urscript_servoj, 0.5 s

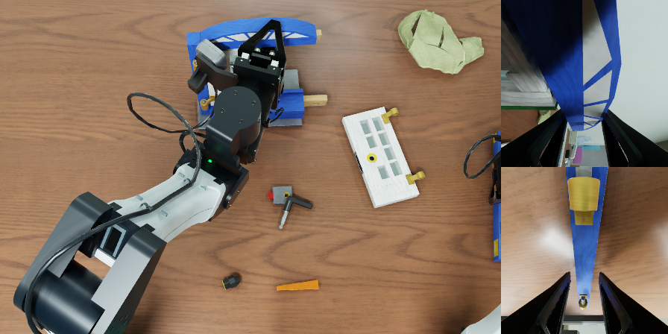R joints -26 119 78 -58 3 -18, 294 -411 26, -17 2 -99, -15 -99 0, 38. L joints -34 106 55 52 -16 -91, 473 4 251, 96 -29 1, -1 0 100, 43. Camera 34 36 901, 34 0 -94, 0 -100 0
servoj([-0.4607, 2.0851, 1.3661, -1.0112, 0.0541, -0.3211]) # right
rq_move(149) # right
servoj([-0.5859, 1.8507, 0.9636, 0.9007, -0.2725, -1.5813]) # left
rq_move(135) # left

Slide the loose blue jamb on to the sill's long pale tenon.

servoj([-0.4580, 2.0956, 1.3373, -0.9733, 0.0570, -0.3208]) # right
rq_move(150) # right
rq_move(255) # left
